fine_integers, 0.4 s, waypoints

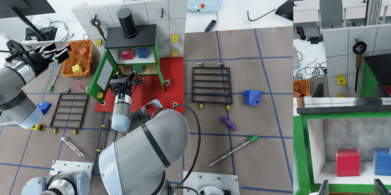R 591 54 224, 98 9 -15, 9 -100 -1, 64. L 564 259 448, 89 -18 -43, -20 -98 0, 73. Camera 160 -198 895, 37 18 -91, 7 -98 -16
59135,5353,22379,-23296,-979,-20075,6376,56393,25910,44770,25528,-2513,16159,7255

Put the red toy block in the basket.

68829,6117,21172,-23331,-999,-20073,6378,56402,25930,44767,25520,-2529,16175,7188
